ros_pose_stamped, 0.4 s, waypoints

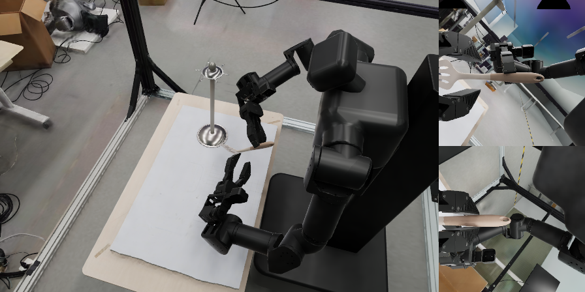R 231 -5 243, -42 89 -17, 68 43 59, 22. L 278 53 198, -10 -100 1, -71 7 -70, 50. Camera 175 727 1202, 17 -57 -80, -96 -28 0
right_pose: {position: {x: 0.2314, y: -0.0046, z: 0.2434}, orientation: {x: -0.184, y: -0.742, z: -0.499, w: 0.407}}
right_gripper: {position: 0.0217}
left_pose: {position: {x: 0.2780, y: 0.0530, z: 0.1984}, orientation: {x: 0.239, y: -0.662, z: 0.640, w: 0.306}}
left_gripper: {position: 0.0503}

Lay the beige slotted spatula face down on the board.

right_pose: {position: {x: 0.2327, y: -0.0052, z: 0.2438}, orientation: {x: -0.184, y: -0.742, z: -0.500, w: 0.406}}
right_gripper: {position: 0.0000}
left_pose: {position: {x: 0.2734, y: -0.0001, z: 0.1963}, orientation: {x: 0.239, y: -0.663, z: 0.637, w: 0.312}}
left_gripper: {position: 0.0500}
